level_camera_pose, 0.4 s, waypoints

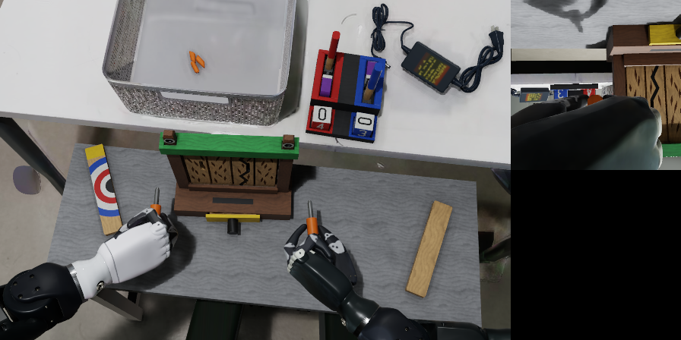R 88 847 231, 1 46 89, -100 -3 2, 15, tips -29 90 166, -31 131 175, -32 98 117, -51 101 113, -69 103 108. L -157 851 251, 6 48 88, 100 0 -7, 15, tips -12 102 167, -14 138 177, 0 104 118, 20 108 119, 38 109 119. Camera 875, 0 93 36, 100 0 0
R522712308501546589400497502015t500500500i500500500m500500500r500500500l500500500 L461713313506548588600500493015t500500500i500500500m500500500r500500500l500500500

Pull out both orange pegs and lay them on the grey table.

R531732309504549587400499505000 L456731312504550586600499496000t500499500
